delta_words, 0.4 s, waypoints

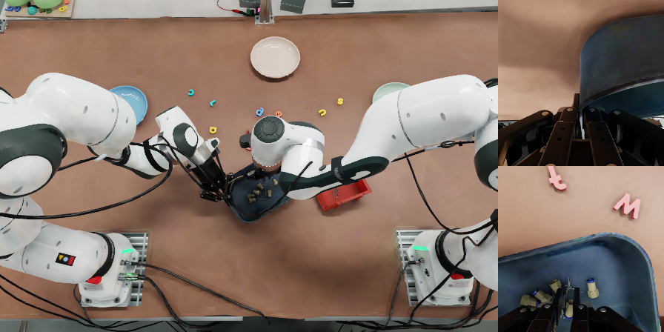R 39 967 297, 1 100 0, 95 -1 30, 16. L -85 975 212, 46 66 -59, 85 -14 50, 5. Camera 1034, -2 94 33, 100 2 0

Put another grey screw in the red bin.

R left 3 down 35 tipleft 1 open 1 L right 0 close 5
